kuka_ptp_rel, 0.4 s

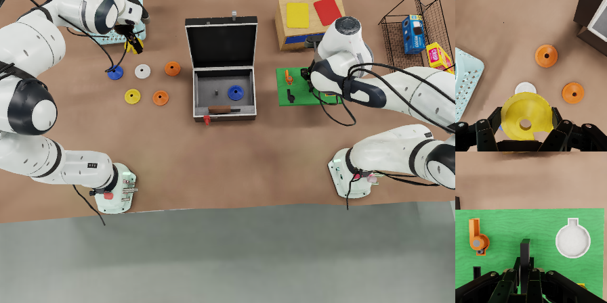R joints 13 -27 16 -157 9 132 23, 322 -348 192, 0 0 -100, -3 -100 0, 13. L joints -5 2 -13 -124 1 126 40, 515 365 224, -1 0 -100, -85 -53 0, 76. Camera -156 16 1217, 20 0 -98, -6 -100 -1

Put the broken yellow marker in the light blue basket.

R: GRIP(0.2)
L: PTP_REL {A1 1.56, A2 6.79, A3 1.65, A4 10.14, A5 1.20, A6 -3.41, A7 2.91}
L: GRIP(35.4)
